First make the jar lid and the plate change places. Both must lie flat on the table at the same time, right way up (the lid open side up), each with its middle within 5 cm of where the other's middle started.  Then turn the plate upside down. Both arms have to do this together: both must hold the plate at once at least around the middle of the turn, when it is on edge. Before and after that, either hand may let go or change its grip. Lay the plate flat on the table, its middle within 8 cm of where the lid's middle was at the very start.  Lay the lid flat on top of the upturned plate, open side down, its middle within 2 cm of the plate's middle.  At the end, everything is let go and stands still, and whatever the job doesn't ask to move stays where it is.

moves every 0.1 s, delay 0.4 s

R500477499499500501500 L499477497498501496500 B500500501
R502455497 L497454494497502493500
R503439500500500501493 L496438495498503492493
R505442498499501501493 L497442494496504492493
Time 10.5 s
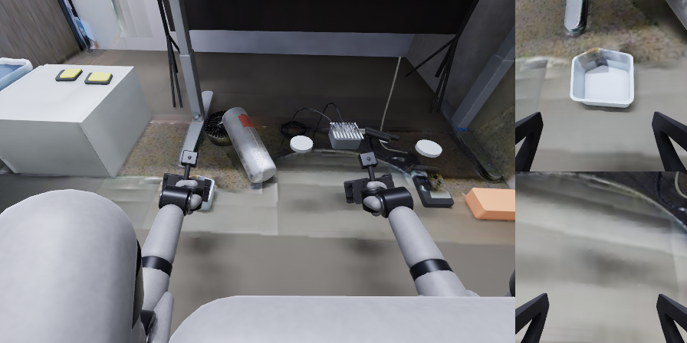C546 R584656385511565576598479504089e576604267 L445655387487564576598522498089e453604268

R503443497498501501493 L500445493495504491492
R502442498499500501500 L498440495497504492500
R502440499499500501494 L499438495498504492494
R502440498499500501500 L500440494497504492500
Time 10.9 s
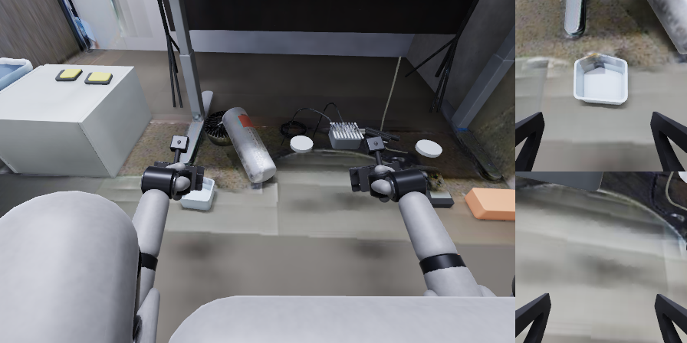C546 R584637384510567574598481504082e579603267 L444637383496570571599511495082e449602267

R501440498499500502494 L500440494496504491493
R501440498 L500438495497504491496
R501440499499500502494 L500437495498503492494
R499439499 L495438495497502494500
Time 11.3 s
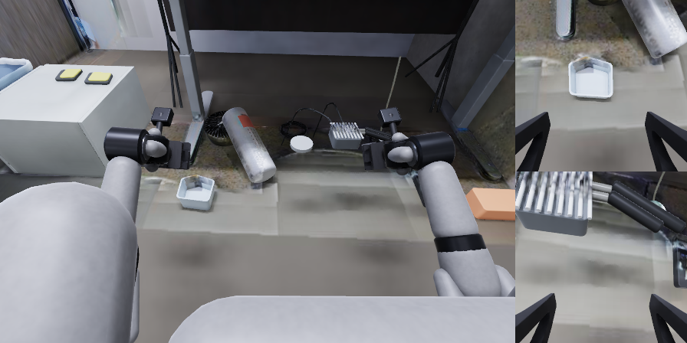C546 R584615383509569572599484503075e582599272 L443615380507574567600499491075e443597272

R505438500502499500494 L489439493497504493493e466447509
R508461497499502499500e512467505 L487454495497499498495e482458503
R510461497500500499500 L488453496499501499500
R501475497498500500500 L499472495496499498500
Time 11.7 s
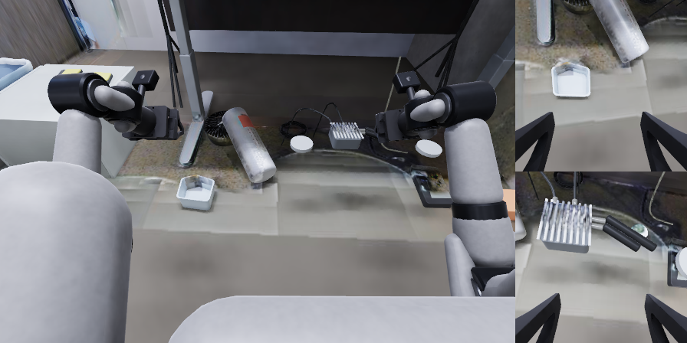C546 R582592382505570571599488505067e585591280 L446593377523575562597483485068e436586279

R503485496496503499500 L495482498498497501500
R504472497499501500500 L495469497498500498500
R501477495496502500500 L498475495497499497500
R504463497500499500500 L492459495498501497500
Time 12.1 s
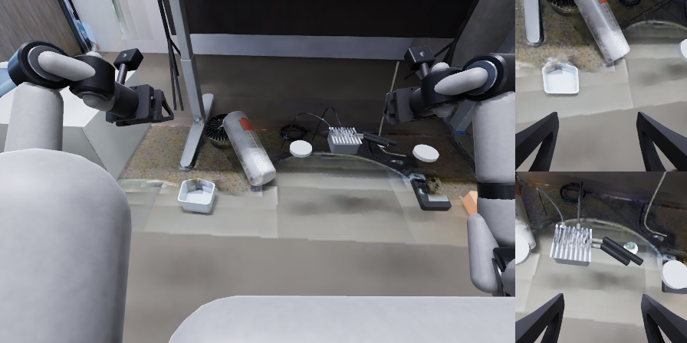C547 R583583380503569572599489506064e588585280 L443583373530575559595476482063e428577278

R503471497499500499500 L497469496497499498500
R503483496496503499500 L494482498498498501500
R504471498499501500492 L496470496497499499492
R500476497498500500492 L498475496497500497492
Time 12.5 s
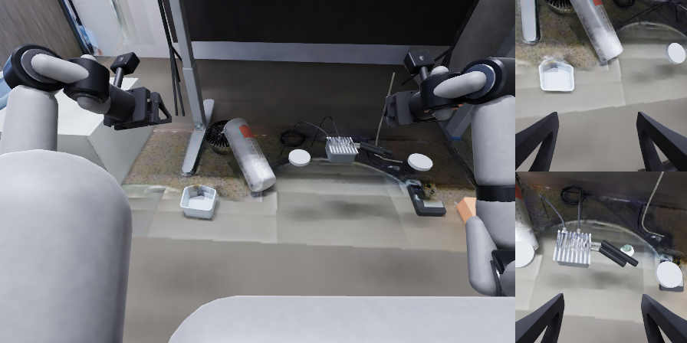C546 R584584380503570571599490506064e589584281 L444582372534574557594470482063e428575277

R503484496497503499500 L496481499
R503471497499500500500 L495469497498499499500
R500477495496501500500 L499474495498501497500
R505463497500499500500 L497458495498501496500
